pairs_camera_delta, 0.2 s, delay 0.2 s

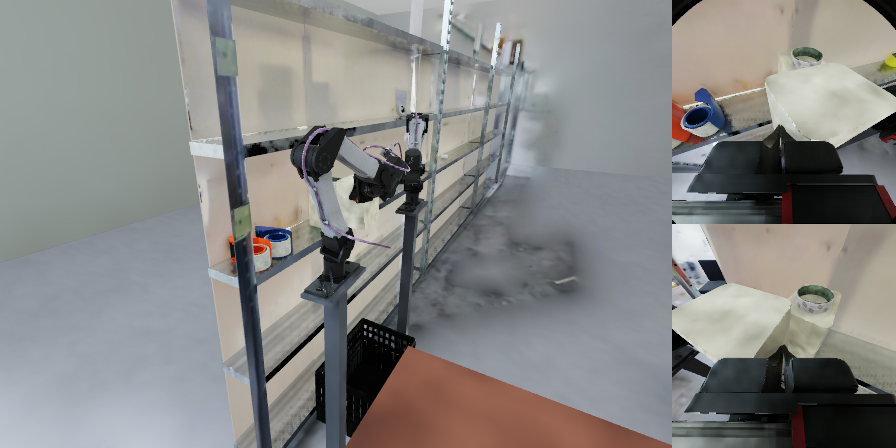R 118 -142 1334, -100 3 8, 6 -35 94, 0. L 55 -99 1216, -58 -14 80, 80 -24 54, 0. Camera 522, 0 -94 -35

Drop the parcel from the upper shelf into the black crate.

R: position x=+18 y=+72 z=-22 rotation rx=-6.1 ry=-7.5 rz=-6.4 | L: position x=+33 y=+58 z=+25 rotation rx=+1.6 ry=+7.3 rz=-8.0
